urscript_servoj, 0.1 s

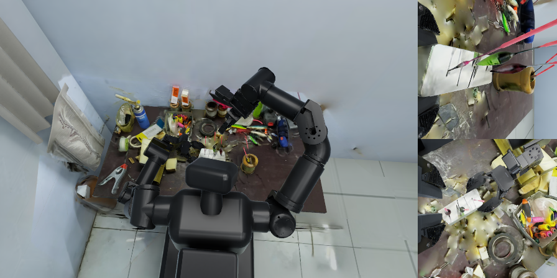R joints 48 -155 -68 -85 -125 73 8, 436 -37 304, 2 31 -95, 81 -57 -17, 22. L joints -18 27 -20 -91 0 11 -79, 417 59 36, -4 -87 -50, -100 5 0, 63. Camera -181 2 1260, 50 3 -86, 7 -100 1
servoj([0.8415, -2.7059, -1.1800, -1.4824, -2.1893, 1.2723, 0.1381]) # right
rq_move(187) # right
servoj([-0.3087, 0.4729, -0.3450, -1.5803, -0.0018, 0.1878, -1.3859]) # left
rq_move(60) # left

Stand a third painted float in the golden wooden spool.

servoj([0.8738, -2.8491, -1.1610, -1.3253, -2.0786, 1.2764, 0.2845]) # right
rq_move(185) # right
rq_move(188) # left
